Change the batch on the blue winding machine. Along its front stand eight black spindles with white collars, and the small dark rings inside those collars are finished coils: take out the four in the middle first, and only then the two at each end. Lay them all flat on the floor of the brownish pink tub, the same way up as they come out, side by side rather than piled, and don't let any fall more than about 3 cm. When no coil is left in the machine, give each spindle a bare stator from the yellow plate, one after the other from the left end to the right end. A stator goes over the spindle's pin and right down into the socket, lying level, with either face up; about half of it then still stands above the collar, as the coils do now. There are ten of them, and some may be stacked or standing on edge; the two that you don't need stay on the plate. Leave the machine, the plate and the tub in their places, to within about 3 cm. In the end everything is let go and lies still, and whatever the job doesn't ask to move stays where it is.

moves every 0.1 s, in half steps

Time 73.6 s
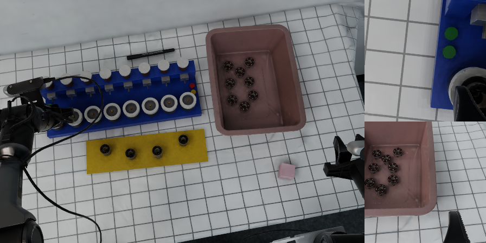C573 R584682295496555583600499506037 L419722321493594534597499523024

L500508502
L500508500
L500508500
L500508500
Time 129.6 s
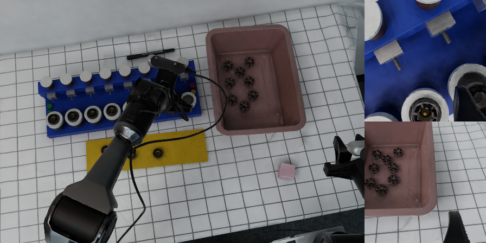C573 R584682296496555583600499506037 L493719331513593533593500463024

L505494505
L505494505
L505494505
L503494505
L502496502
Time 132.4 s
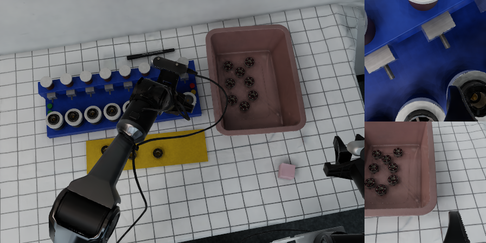C573 R584682296496555583600499506037 L494722332514594531593498463034

L496474487
L493458482
L492442480
L482446444504502499500
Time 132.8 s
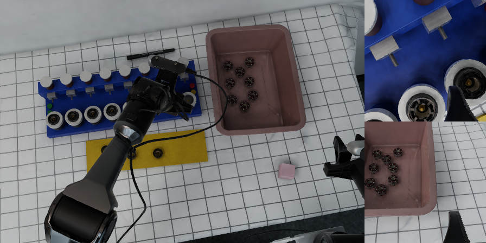C573 R584682296496555583600499506037 L493718330514594530593498463034

L475458408506502499500
L471490376511506496500
L475516363518508493500
L485560395517506495500
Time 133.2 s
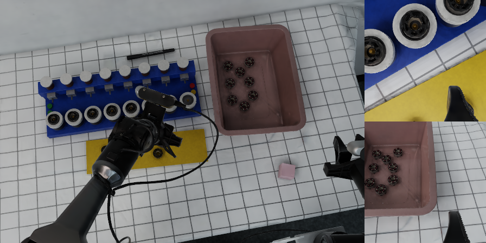C573 R584682296496555583600499506037 L487717308517593533592498460034

L494592434513504496500
L501584474509502498500
L503564494507502497500
L506534503506502499500
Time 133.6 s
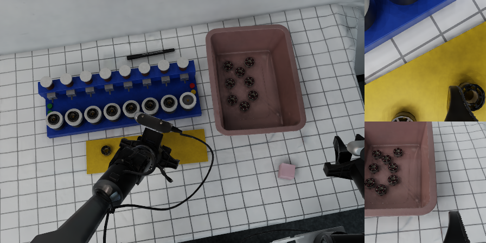C573 R584682296496555583600499506037 L486729302518592536592498460034

L506514503
L504504501
L502504498
L502504498
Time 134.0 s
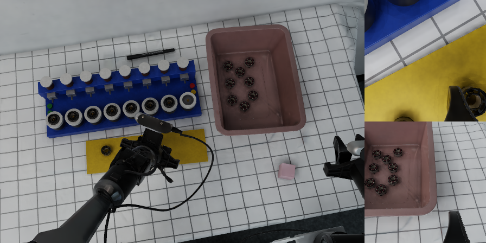C573 R584682296496555583600499506037 L486730302518591537592498460034

L502504498
L502502498
hold
hold
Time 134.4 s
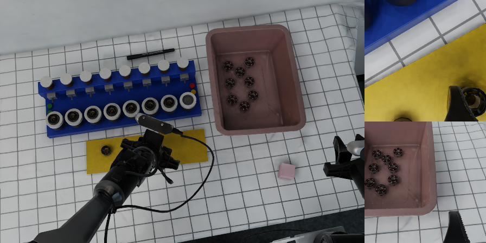C573 R584682296496555583600499506037 L486730302518591538591499459034

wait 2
L501510496498500500500
L501518494496500501500
L501524494493500503500
L499524494493500503500
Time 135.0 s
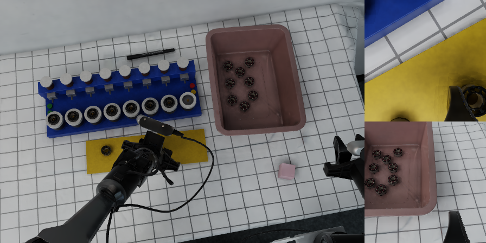C573 R584682296496555583600499506037 L486733301517592536591499459034

L499516496
L498510498
L500504498
hold
